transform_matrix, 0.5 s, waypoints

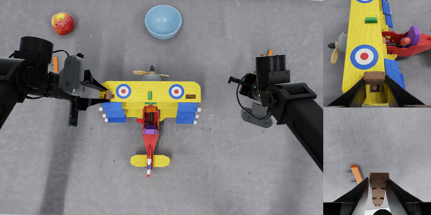R 453 -276 73, 49 -12 -87, 32 94 5, 22. L 385 136 160, 9 -75 -65, -98 3 -18, 23. Camera 145 -8 766, 32 0 -95, 1 -100 0
right matrix: -0.812 0.324 0.485 0.453 0.303 0.945 -0.124 -0.276 -0.499 0.047 -0.866 0.073; gripper: 0.022
left matrix: -0.157 -0.983 0.093 0.385 -0.656 0.034 -0.754 0.136 0.738 -0.179 -0.650 0.160; gripper: 0.023

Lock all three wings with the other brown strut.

right matrix: -0.398 0.673 0.624 0.438 0.792 0.595 -0.136 -0.224 -0.462 0.440 -0.770 0.169; gripper: 0.011
left matrix: -0.157 -0.983 0.093 0.385 -0.654 0.033 -0.756 0.136 0.740 -0.179 -0.648 0.160; gripper: 0.012
